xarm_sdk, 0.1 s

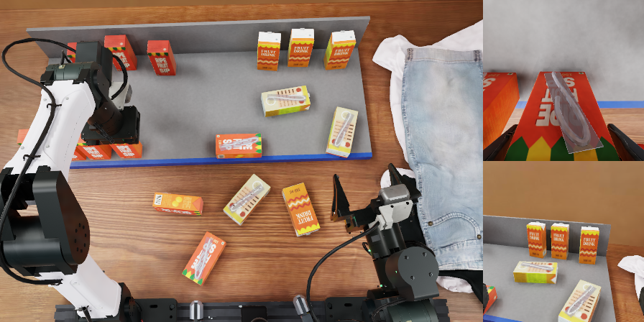R 237 -203 200, 98 19 -2, 19 -98 0, 93. L 352 262 98, 0 0 -100, 2 -100 0, 56. Camera 38 2 901, 31 1 -95, -1 -100 -2
right.set_servo_cartesian([237.2, -203.0, 199.6, -176.3, -88.8, 7.5])
right.set_gripper_position(845)
left.set_servo_cartesian([352.1, 262.3, 97.8, 179.7, 0.2, 1.2])
left.set_gripper_position(506)

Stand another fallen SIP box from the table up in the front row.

right.set_servo_cartesian([237.2, -202.9, 199.8, -173.9, -88.9, 5.1])
left.set_servo_cartesian([356.5, 263.1, 111.2, 180.0, -1.2, 0.7])
left.set_gripper_position(496)
